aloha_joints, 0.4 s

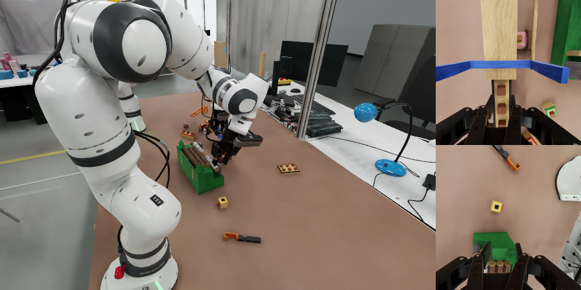R joints 32 -10 -3 -140 15 114 96, 310 -292 201, -36 10 -93, -91 -26 32, 50. L joints -36 29 -11 -102 8 126 30, 449 78 114, -5 4 -100, -98 -17 4, 32. Camera 53 -936 716, 30 79 -53, 93 -36 0
[-0.633, 0.511, -0.194, -1.775, 0.136, 2.197, 0.520, 0.37, 0.550, -0.175, -0.058, -2.441, 0.265, 1.988, 1.680, 0.57]

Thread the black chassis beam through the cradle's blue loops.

[-0.670, 0.549, -0.210, -1.784, 0.160, 2.242, 0.456, 0.00, 0.550, -0.175, -0.058, -2.441, 0.265, 1.988, 1.680, 0.57]
